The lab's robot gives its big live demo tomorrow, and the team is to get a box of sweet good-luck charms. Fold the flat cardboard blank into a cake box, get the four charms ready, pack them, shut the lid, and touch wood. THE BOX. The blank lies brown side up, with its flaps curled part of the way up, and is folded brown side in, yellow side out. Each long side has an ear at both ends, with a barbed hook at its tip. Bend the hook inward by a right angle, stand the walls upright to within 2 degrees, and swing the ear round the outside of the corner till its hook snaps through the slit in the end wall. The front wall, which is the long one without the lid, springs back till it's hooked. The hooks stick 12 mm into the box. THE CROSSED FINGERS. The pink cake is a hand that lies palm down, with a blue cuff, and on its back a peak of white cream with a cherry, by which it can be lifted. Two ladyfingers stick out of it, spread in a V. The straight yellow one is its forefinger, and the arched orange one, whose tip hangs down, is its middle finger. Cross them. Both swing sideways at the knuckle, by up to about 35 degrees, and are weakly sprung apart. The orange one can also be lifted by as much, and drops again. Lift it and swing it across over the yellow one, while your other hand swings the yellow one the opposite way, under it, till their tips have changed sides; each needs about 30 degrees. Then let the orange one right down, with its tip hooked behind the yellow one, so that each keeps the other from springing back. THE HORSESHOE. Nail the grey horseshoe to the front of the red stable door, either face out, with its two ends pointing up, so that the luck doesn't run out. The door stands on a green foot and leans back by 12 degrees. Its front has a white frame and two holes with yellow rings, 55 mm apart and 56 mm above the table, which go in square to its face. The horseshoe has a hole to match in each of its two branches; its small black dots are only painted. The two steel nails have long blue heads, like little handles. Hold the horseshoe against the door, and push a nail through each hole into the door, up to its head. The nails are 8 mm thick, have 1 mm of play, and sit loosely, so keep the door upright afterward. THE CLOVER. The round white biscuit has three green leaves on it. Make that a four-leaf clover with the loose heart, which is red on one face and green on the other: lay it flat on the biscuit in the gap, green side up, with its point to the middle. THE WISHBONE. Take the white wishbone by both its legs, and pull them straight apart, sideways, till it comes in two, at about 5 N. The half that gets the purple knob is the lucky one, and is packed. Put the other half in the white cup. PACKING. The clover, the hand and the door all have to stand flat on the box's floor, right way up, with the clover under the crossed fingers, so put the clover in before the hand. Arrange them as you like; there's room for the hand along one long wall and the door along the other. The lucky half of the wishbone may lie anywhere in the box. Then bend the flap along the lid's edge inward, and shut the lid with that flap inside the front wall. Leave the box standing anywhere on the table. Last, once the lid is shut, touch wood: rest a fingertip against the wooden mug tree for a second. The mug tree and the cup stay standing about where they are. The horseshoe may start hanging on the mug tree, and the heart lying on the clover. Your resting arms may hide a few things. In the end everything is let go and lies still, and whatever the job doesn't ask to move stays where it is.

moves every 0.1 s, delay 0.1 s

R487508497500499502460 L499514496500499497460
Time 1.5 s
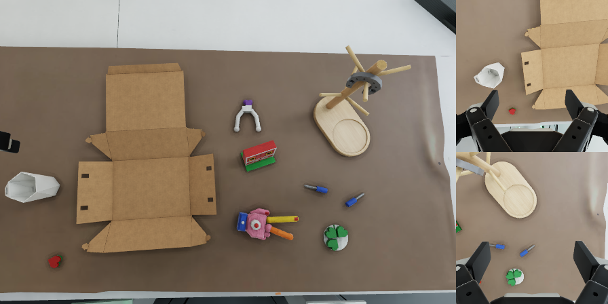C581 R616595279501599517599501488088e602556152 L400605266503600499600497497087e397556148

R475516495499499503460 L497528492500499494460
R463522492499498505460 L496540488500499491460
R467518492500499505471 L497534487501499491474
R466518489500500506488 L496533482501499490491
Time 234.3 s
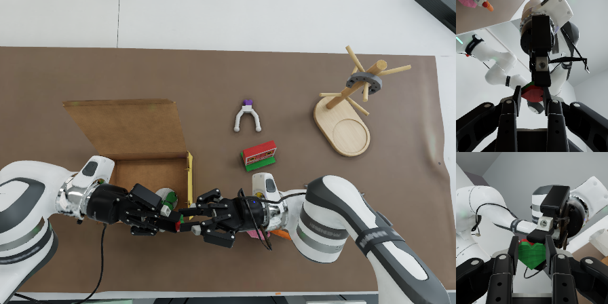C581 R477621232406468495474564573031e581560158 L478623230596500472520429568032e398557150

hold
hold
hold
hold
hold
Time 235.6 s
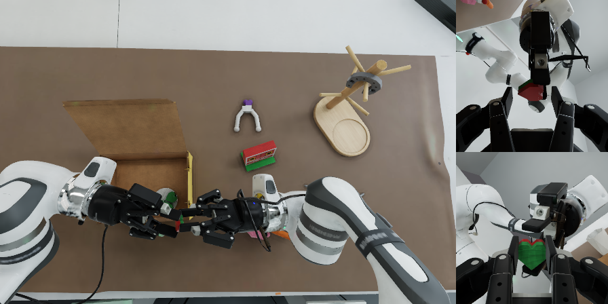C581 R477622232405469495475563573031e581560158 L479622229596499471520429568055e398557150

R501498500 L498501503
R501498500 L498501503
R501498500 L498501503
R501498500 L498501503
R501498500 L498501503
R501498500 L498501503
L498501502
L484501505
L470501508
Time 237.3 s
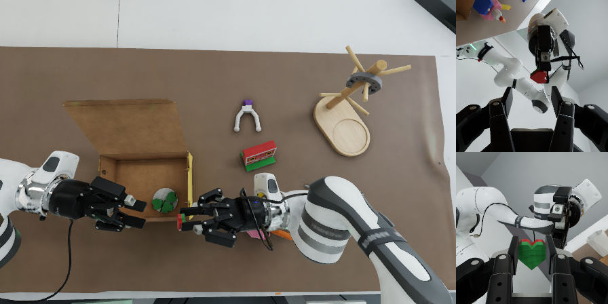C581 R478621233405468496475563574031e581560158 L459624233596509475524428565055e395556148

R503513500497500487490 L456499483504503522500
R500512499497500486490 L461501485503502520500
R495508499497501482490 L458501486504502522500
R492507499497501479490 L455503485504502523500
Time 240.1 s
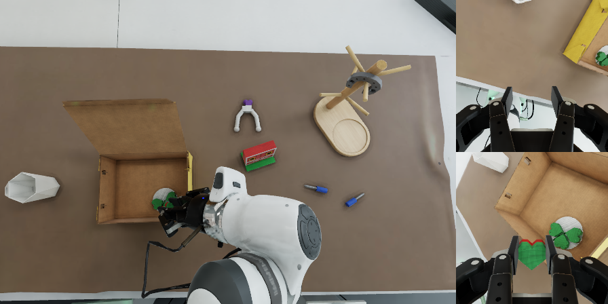C581 R465643237429570505560558555031e579558149 L377630214521598494589484542055e402560105

R485506516501504485490 L454500485506501522500
R483507516500504484490 L468498487505501516500
R483508517499504481490 L480497490503501511500
R483509518498504478490 L486496492502501508500
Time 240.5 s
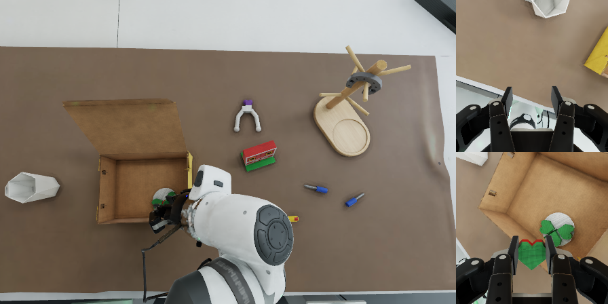C581 R462647238442581505571548552031e574560151 L368631212507600499591494541055e405563100

R480509520499504477490 L488496494501501507500
R479510521499504477490 L488496495500501507500
R478511522500504477490 L488496495500501507500
R478511523500504476490 L488496495500501507500
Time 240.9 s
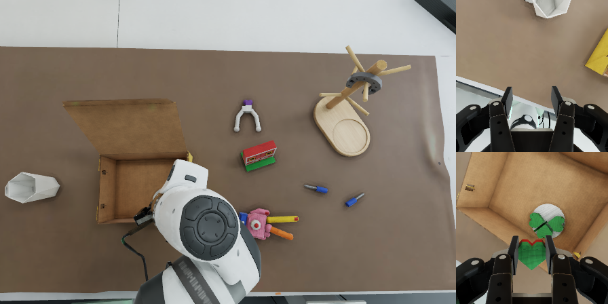C581 R459650239462592502582533547031e566565155 L368631211506600500591494541055e406563099

R478511523500505476490 L487496495500501507500
R477512524501505476490 L487496495500501507500
R477513525501504476490 L487496495500501507500
R479518524502503480490 L488496495500501507500
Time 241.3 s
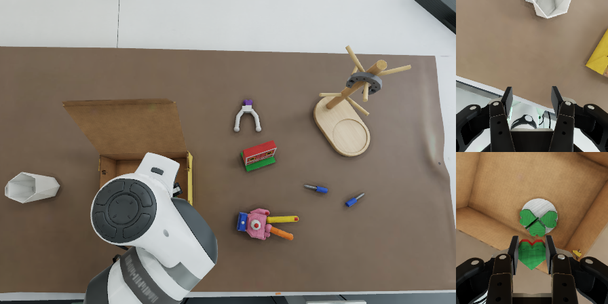C581 R456654240484599497589515543031e553575160 L368631211506600500591495541055e406563099

R482523524503503485490 L488496495500501507500
R488530524505502492490 L491496496501500505500
R493533522505501496490 L492496496501500505500
R497520518504501498490 L492496496501500504500
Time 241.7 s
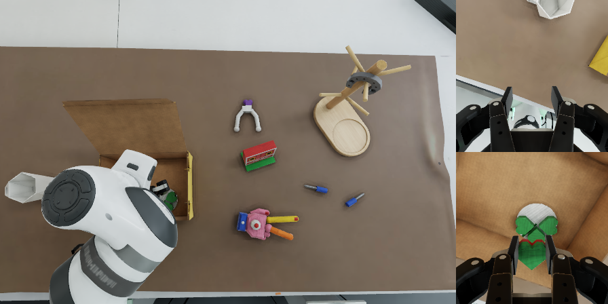C581 R451663242499600496591502541031e542588166 L367631211504600499591497541055e406563099

R498516516504501500490 L492496495501500504500
R497514515505501500490 L493496495501500504500
R496515514505501501490 L493496496501500504500
R497513512504500501490 L493496496501500504500
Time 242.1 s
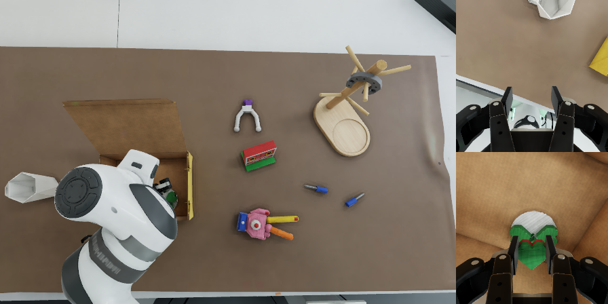C581 R451670243501600497591501541031e540592167 L366631211504600499591497541055e406563099

R497513510504500501490 L493496496501500504500
R497511509504500501490 L493497496501500504500
R497510509503500501490 L493497496501501504500
R497509509503500501490 L495497496500500503500
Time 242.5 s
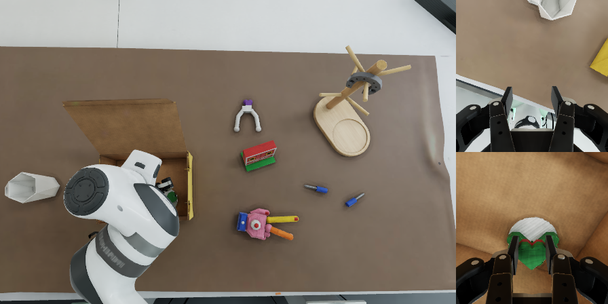C581 R451674244501600497591501541031e540593167 L366630211503600500591497541055e406563099

R497509509503500501490 L496497496500500503500
R496509509504500501490 L496498497500500503500
R496509509504500501490 L496498497
R496507509504500501490 L496498497
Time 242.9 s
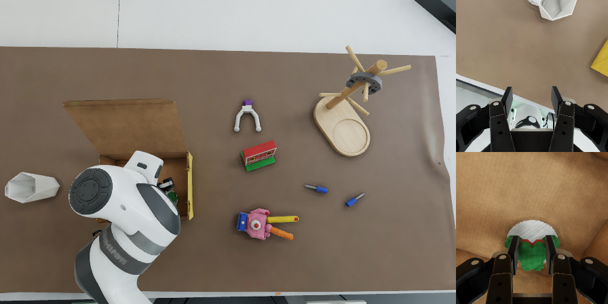C581 R452677244501600497591500541031e540593167 L366630211502600500591498541055e406564098

R496504509503500501490 L496498497
R497501508503500501490 L496498497
R496499509503500501490 L497498497
R496499509503500501490 L498499498
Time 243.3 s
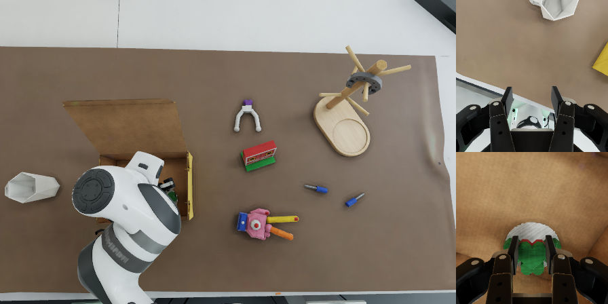C581 R452679244501600497591500541031e539594167 L365630210501600500591499541055e407564098

R496499509503500501490 L499499498
R496499509503500501490
R496499509503500501490
R497499508503500501490
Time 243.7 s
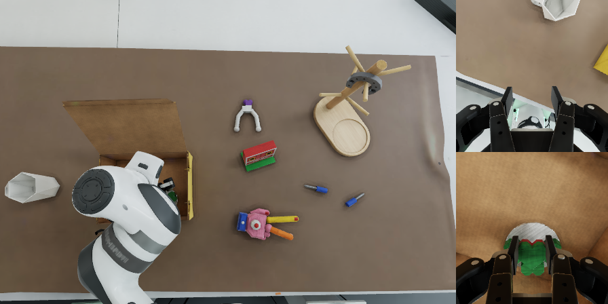C581 R451679244501600498591500541031e539594167 L365630210500600500591500541055e407564097

R498499507
R498498504
R499498503
R499498502
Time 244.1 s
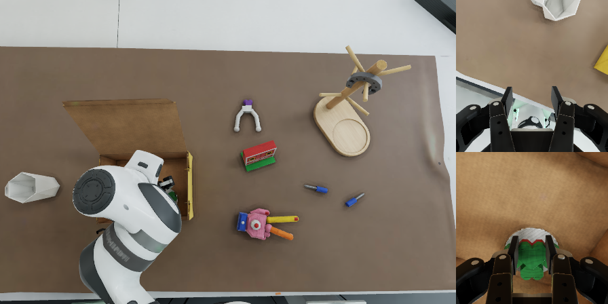C581 R451679246500600499591500541031e540594168 L365630210500600500591500541055e407564097

R499498502
R499498502
R499498502
R499498502
R499498502
R499498501
R499498501
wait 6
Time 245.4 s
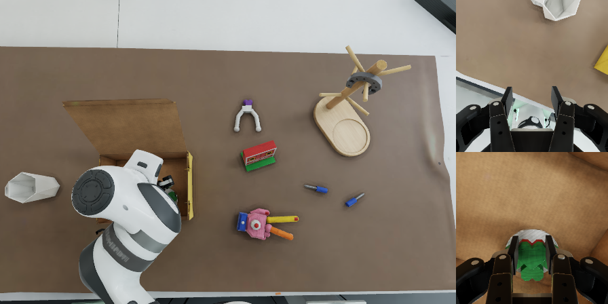C581 R451679246500600500591500541031e540594168 L365630210500600500591500541055e407564097

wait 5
R501506499
R501510499
R501510499
R501512500
R501512500
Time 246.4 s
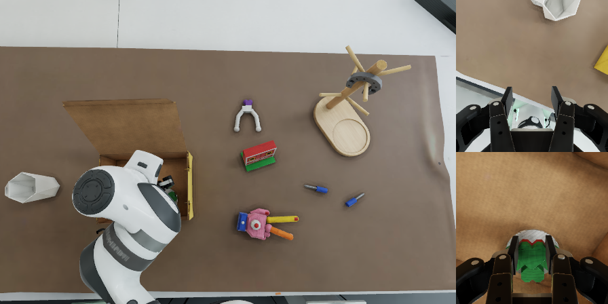C581 R451680246500600499591500541031e539594168 L365630210500600500591500541055e407564097

R500510501
R500511500
R500511500
R501509500
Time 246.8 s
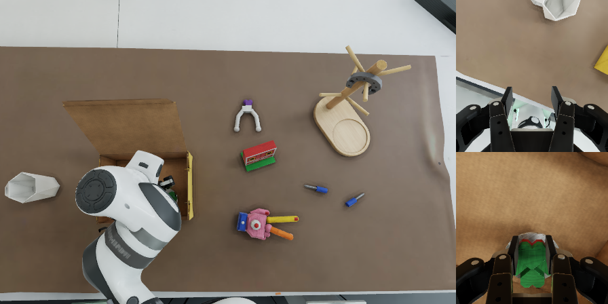C581 R451682246501600499591500541031e539595168 L365630210500600500591500541055e407564097

R501510500
R501511500
R501509499
R502507499
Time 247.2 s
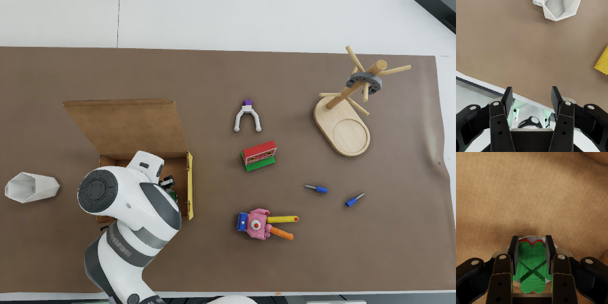C581 R450684246501600500591499541031e539596169 L365630210500600500591500541055e407564097

R502505499
R502504499
R502504499
R502504499
R502504499
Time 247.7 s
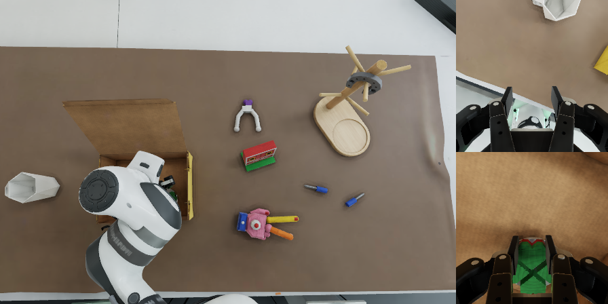C581 R450685246501600500591499541031e538596169 L365630210500600500591500541055e407564097

R502503498
R502501498
R502501498
R502501497
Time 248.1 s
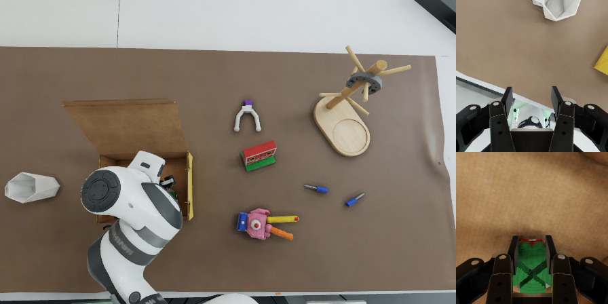C581 R450685247500600500591500541031e539596169 L365630210500600500591500541055e407564097

R502501497
R502501497
R502501497
R502501497
R502501497
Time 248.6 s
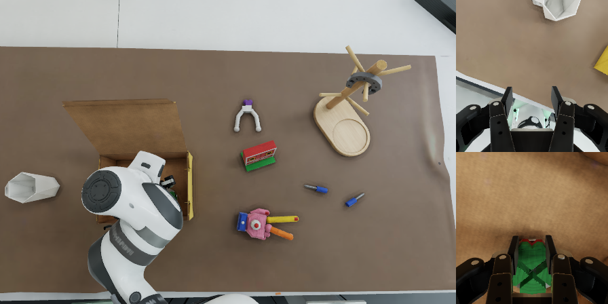C581 R450685247500600500591500540031e539596169 L365630210500600500591500541055e407564097

R502501497
R502501497
R502501498
R502501498
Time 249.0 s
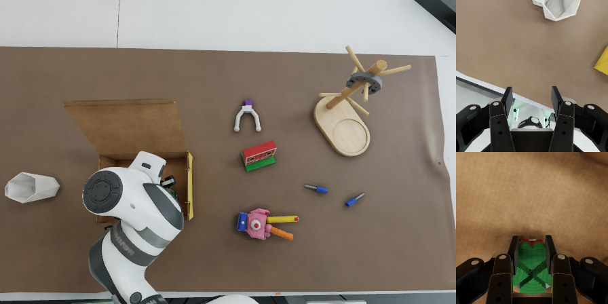C581 R450685247499600500591500540031e539595168 L365630210500600500591500541055e407564097

R502501498
R501501498
R501501498
R501501499
R501501499
R501501499
R501501499
R501498499500499499514
R501496499500499499511
R501496499500499499511
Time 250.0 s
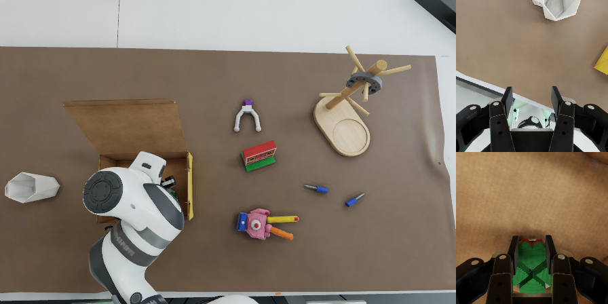C581 R451685246500600500591500540033e539595168 L365630210500600500591500541055e407564097

R501496499500499499507
R500483500 L515503501501506499480
R499470502 L530506502501511498480
R499465502 L537508502502514497481
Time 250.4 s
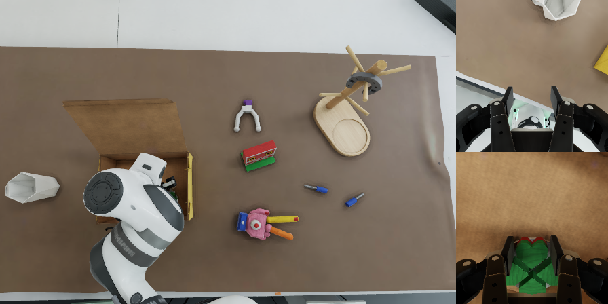C581 R451686245500600499591500541042e539595168 L365630210500600500592500540045e407564097

R499457503 L547509503503517496500
R499454504 L552509503504519494500
R498462505 L544507503504516494500
R498463507 L545507504504517493500
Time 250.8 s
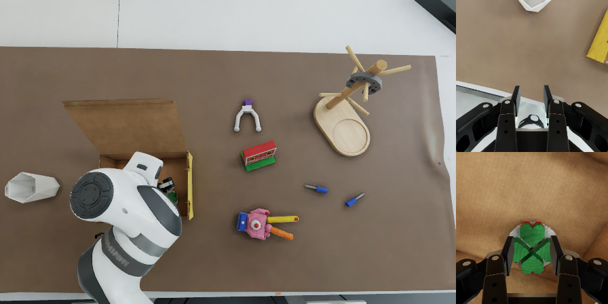C581 R451676244500600499591500541042e541591167 L376632210500600499596500527035e405566094

R498464507 L548507505504518493500
R498467508 L547506506504517493500
R502469508 L550507506505518493500
R506472509 L552507507505518493500
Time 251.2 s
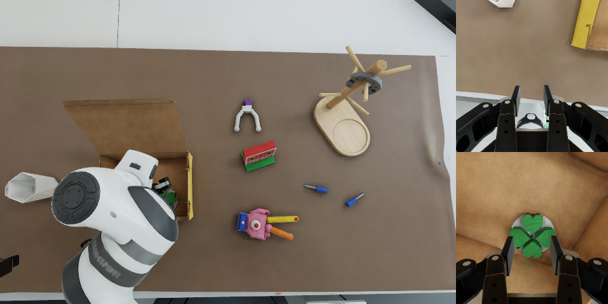C581 R451667244500600499591500542042e542590167 L388634210504600499599497512035e403567091

R509475509 L555507507506519492500
R518479508 L557507507505520492500
R527484507 L557507506505520492500
R531489505500500501500 L552506506505518492500
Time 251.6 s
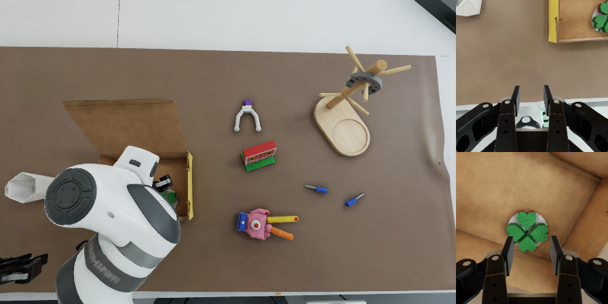C581 R454662246501600500591499541042e544587167 L402636210507600500600493495035e399567090

R535487502499497503500 L552506506505519492500
R537484499499493505500 L553506506504519492500
R536483498499491506500 L549505506504518492500
R538482496499490507500 L551506507503518492500
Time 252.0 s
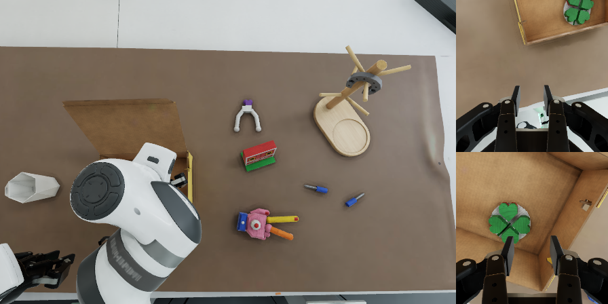C581 R463659246500600499590501543042e550580164 L415638210511599501597489478035e396567090

R539483494499489508500 L554507508503519492500
R536486494499489508500 L551508509502517493500
R539488493499488509500 L550508510502517493500
R542490492499487510500 L549509511501516493500
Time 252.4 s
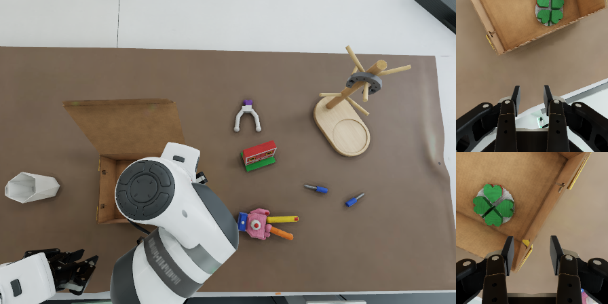C581 R475656245495600497586506551042e559570161 L427639210514599502592487462035e393567091

R545491491498486511500 L549508511501516492500
R536491492498489510500 L542507511500513493500
R536491491497489511495 L544506511500514493500
R535491490497488512495 L548505511500516493500
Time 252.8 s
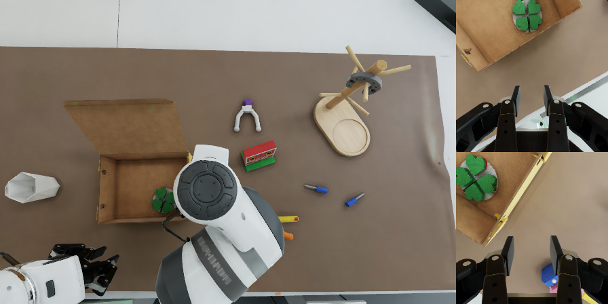C581 R488656243490599495578511561042e570563157 L437641210517599501586486451035e391565095

R537492491497487513495 L553504511500517492500
R541492492497487513500 L557504511500518492500
R542491492497487514500 L559505512500518492500
R540491493498488514500 L557505512500518492500
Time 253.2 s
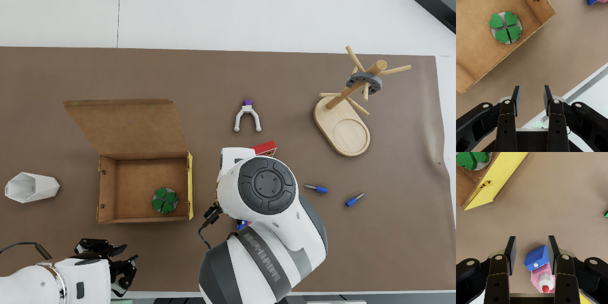C581 R501656240484598489568519570037e580559153 L448643211520598500577484438035e390562100

R540490493498489514500 L557506512499518492500
R541490494498489514500 L558506512499518492500
R538490495499489513500 L557506512499517493500
R539490495498488513500 L558506511499518493500
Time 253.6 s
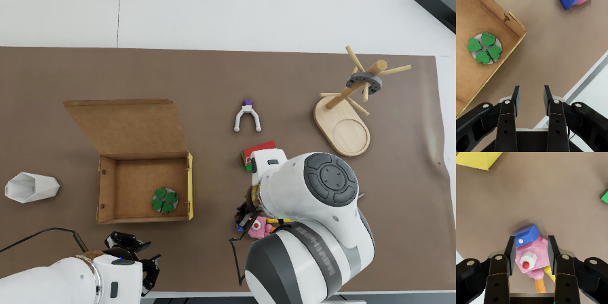C581 R515656237478596484557526578037e589556150 L461644211523597498565483426035e391559108

R540489493498488513500 L560506511499518492500
R539489493497489513500 L558506511499517492500
R540489494497488513500 L558507511499517492500
R541490494497488514500 L558507510499517492500
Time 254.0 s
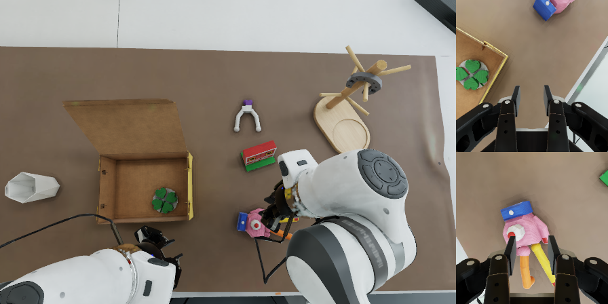C581 R528656234473594479544532584037e596555147 L473646212525597495552482416035e394557116

R541492494497488514500 L559507510499517492500
R540497495497487514500 L561508510499518492500
R538501495498487514500 L564508510499519492500
R531502497498489513500 L559508510499517492500
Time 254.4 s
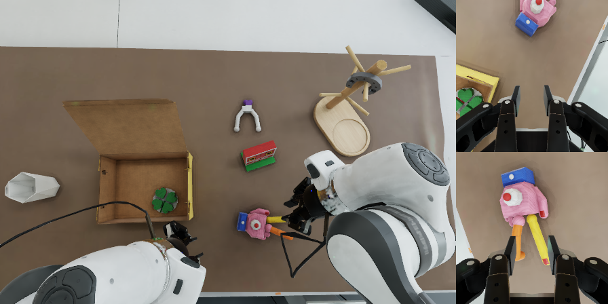C581 R542658231468590471529538588037e600554145 L486647212527596492537482409035e398555125

R525507499498490513500 L561509510499517492500
R521512500498490513500 L562510510498518491500
R518515503498491512500 L561509509498517492500
R519524505498490511500 L562511509498518492500
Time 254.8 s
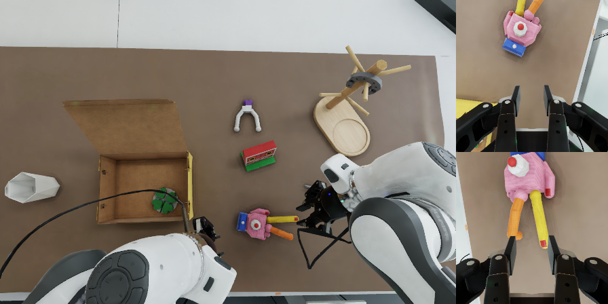C581 R552662228464586465514543589037e602554146 L499649213528595489520483404035e403555134

R519531507498489511500 L563513510499518492500
R519534509498489511500 L560514510499518492500
R512524511498493508500 L560518510499518492500
R506512513499497506500 L560521511499519492500
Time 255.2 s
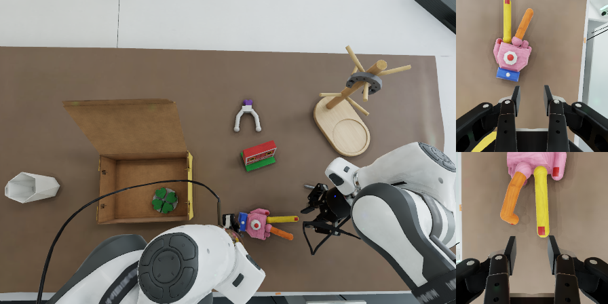C581 R558671225462583458500545589037e599555150 L513651213529594484503483402035e409557144

R499501515500500505500 L553520511499516493500
R496493516501501505500 L553523511499516494500
R496491517501501505500 L550525511500516494500
R497491517501501505500 L547525511501515495500
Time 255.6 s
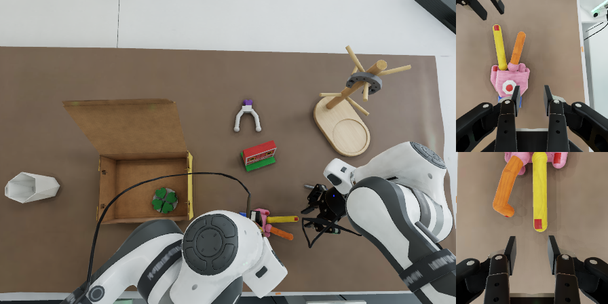C581 R560675225463582456498546589037e597556153 L525655213531593479486483402035e416560153

R497491517501501504500 L542524511501514495500
R497491517501501504500 L537522511501512496500
R497491517501501504500 L532519511500510496500
R497491517501501504500 L528517510500508496500
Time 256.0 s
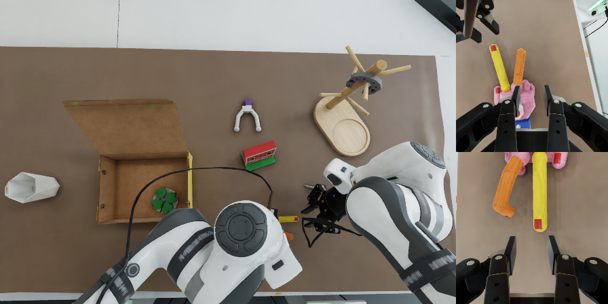C581 R560675225463582456497546589037e597556153 L534660214530592476474484405035e422564160

R497491517501501504500 L525516509500507496500
R497491516501501504500 L522515508500507497500
R498493515500501504500 L521514508501506497500
R500497511 L521514508500506497500
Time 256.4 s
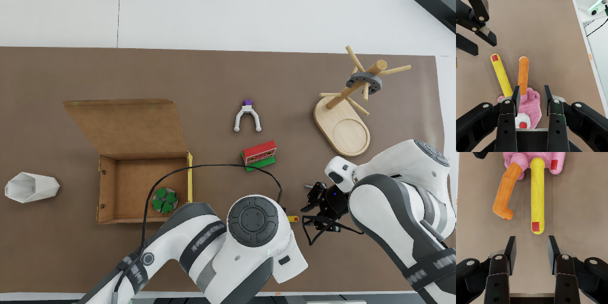C581 R559673226461581457497545589037e597556153 L538662214530592475469485406035e425566164

R500500508 L521514507500506497500
R500502507 L519513507500505497500
R499501506 L516512507500504497500
R500501506 L513511507500503498500
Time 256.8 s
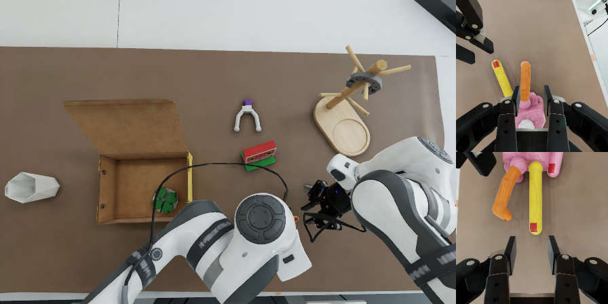C581 R559673227460581457496546589037e597556154 L540663215530592474465485407035e426567165

R500500505 L512510507500503498500
R500500504 L511509507500502498500
R500500504 L511509506500502498500
R500500504 L511510506499502498500
R500500504 L511510506499502498500
R500500504 L511510506499502498500
R500500504 L511510506499502498500
R500500503 L511510506499502498500
